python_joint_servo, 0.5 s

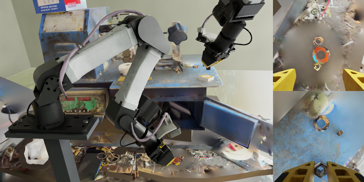R joints 22 114 67 -12 -11 -18, 416 -106 289, 40 38 -83, 68 -73 -1, 14. L joints -49 162 37 73 10 12, 189 49 46, 26 -57 -78, -91 -42 1, 58. Camera -409 4 545, 90 19 -40, 17 -98 -9
right.servo_j([0.384, 1.994, 1.170, -0.202, -0.195, -0.314])
right.gripper.move(0.014)
left.servo_j([-0.856, 2.832, 0.640, 1.271, 0.180, 0.211])
left.gripper.move(0.058)

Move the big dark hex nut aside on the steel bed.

right.servo_j([0.384, 1.998, 1.166, -0.197, -0.195, -0.314])
right.gripper.move(0.012)
left.gripper.move(0.057)
